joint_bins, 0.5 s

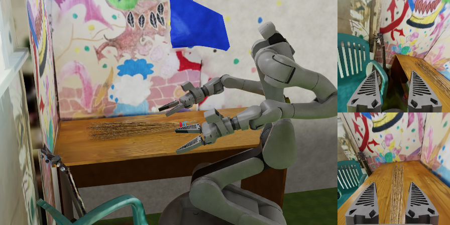R joints -107 -30 19 -139 37 -35 16, 486 -190 114, 82 45 -35, 44 -89 -12, 118. L joints 141 -18 -9 -167 -16 30 -11, 357 267 155, 93 2 -36, 14 -94 31, 118. Camera 195 1716 815, 13 -93 -34, -99 -14 0

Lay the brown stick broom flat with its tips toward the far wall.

136 123 111 117 113 108 100 185 128 128 128 128 128 128 128 252
